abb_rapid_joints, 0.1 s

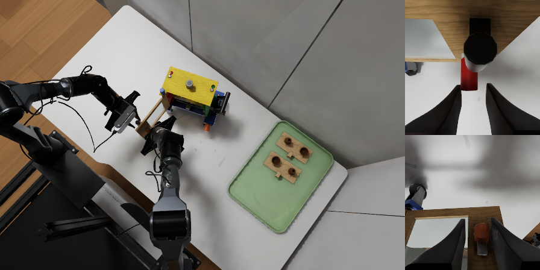R joints 41 114 -77 30 41 111, 278 52 121, 1 49 -87, -100 -1 -1, 29. L joints -14 97 -48 -42 45 100, 265 133 120, 1 -49 -87, -100 -8 3, 29. Camera 204 -239 1191, 16 14 -98, 64 -77 0
T_ROB_R: MoveAbsJ [41.4,114.4,-76.8,30.4,40.5,111.3], vmax, fine, tool0;
T_ROB_R: g_MoveTo 29.2;
T_ROB_L: MoveAbsJ [-14.1,97.2,-48.3,-41.6,45.1,100.4], vmax, fine, tool0;
T_ROB_L: g_MoveTo 29.1;

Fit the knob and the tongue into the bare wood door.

T_ROB_R: MoveAbsJ [42.0,114.3,-77.4,31.4,40.8,110.5], vmax, fine, tool0;
T_ROB_R: g_MoveTo 30.1;
T_ROB_L: MoveAbsJ [-14.9,97.3,-49.3,-41.9,44.9,101.0], vmax, fine, tool0;
T_ROB_L: g_MoveTo 29.7;
